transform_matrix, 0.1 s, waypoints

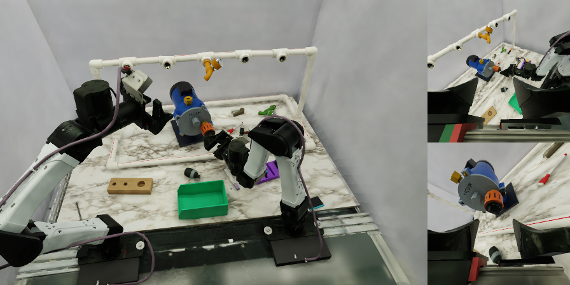R 363 -79 116, 98 21 -3, 12 -67 -74, 81. L 211 102 425, 69 -72 -9, -73 -67 -14, 86. Camera -425 22 886, 71 -9 -70, -12 -99 0
right matrix: 0.171 0.118 0.978 0.363 -0.717 -0.666 0.206 -0.079 0.676 -0.736 -0.029 0.116; gripper: 0.081
left matrix: -0.044 -0.726 0.686 0.211 -0.163 -0.672 -0.722 0.102 0.986 -0.144 -0.089 0.425; gripper: 0.086

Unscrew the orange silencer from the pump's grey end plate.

right matrix: 0.162 0.144 0.976 0.370 -0.741 -0.636 0.217 -0.075 0.652 -0.758 0.004 0.125; gripper: 0.080
